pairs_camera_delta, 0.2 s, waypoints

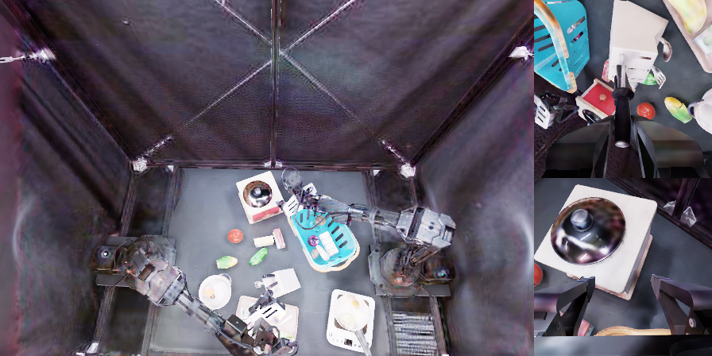R 65 74 1192, -53 -7 84, 72 -56 41, 63. L -6 363 962, 12 -27 96, -71 65 27, 14. Camera 1240, 0 -44 -90

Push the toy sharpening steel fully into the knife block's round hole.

R: position x=+0 y=+0 z=+0 rotation rx=+0.0 ry=+0.0 rz=+0.1 | L: position x=+6 y=+0 z=+2 rotation rx=-0.2 ry=-0.2 rz=+0.6 grip=-14
